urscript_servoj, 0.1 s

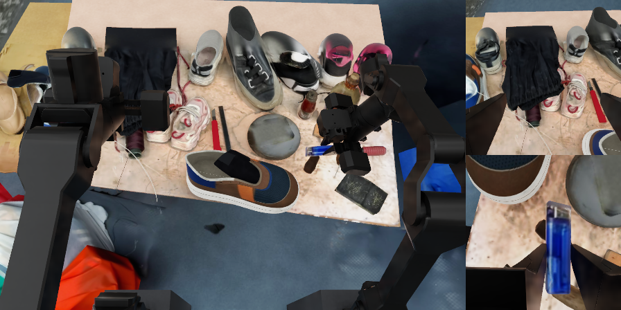R joints -3 114 90 -70 -22 -98, 364 -185 92, -4 38 -92, 100 7 -1, 19. L joints 0 70 74 -43 0 1, 355 228 289, 77 0 -64, -2 -100 -2, 85. Camera -11 42 803, 45 -2 -89, 0 -100 2
servoj([-0.0536, 1.9897, 1.5746, -1.2229, -0.3890, -1.7082]) # right
rq_move(198) # right
servoj([-0.0071, 1.2284, 1.2843, -0.7568, -0.0039, 0.0163]) # left
rq_move(2) # left

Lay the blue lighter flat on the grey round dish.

servoj([0.1458, 2.1958, 1.7216, -1.0937, -0.4182, -1.8399]) # right
rq_move(215) # right
